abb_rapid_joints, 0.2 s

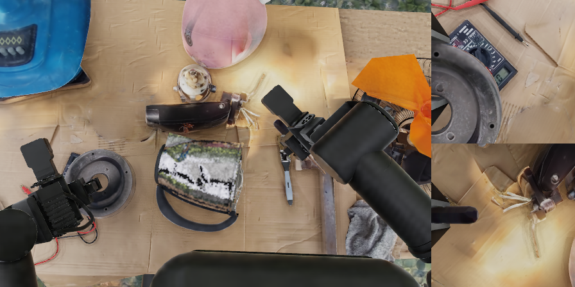R joints -20 -26 45 -104 -21 82 3, 398 -125 91, 28 11 -95, 72 -68 13, 18. L joints 25 8 23 -118 65 75 51, 247 350 82, 25 13 -96, 47 -88 0, 63. Camera 160 37 971, 23 1 -97, 5 -100 0
T_ROB_R: MoveAbsJ [-20.4,-25.5,44.7,-104.0,-21.4,82.3,3.1], vmax, fine, tool0;
T_ROB_R: g_MoveTo 18.2;
T_ROB_L: MoveAbsJ [24.7,8.4,23.3,-118.3,65.3,75.0,50.8], vmax, fine, tool0;
T_ROB_L: g_MoveTo 63.2;

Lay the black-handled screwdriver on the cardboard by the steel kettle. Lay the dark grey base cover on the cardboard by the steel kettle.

T_ROB_R: MoveAbsJ [-8.5,-17.9,29.9,-108.3,-22.3,86.4,-4.9], vmax, fine, tool0;
T_ROB_R: g_MoveTo 0.5;
T_ROB_L: MoveAbsJ [37.0,8.7,19.3,-124.1,63.3,66.6,47.5], vmax, fine, tool0;
T_ROB_L: g_MoveTo 22.2;
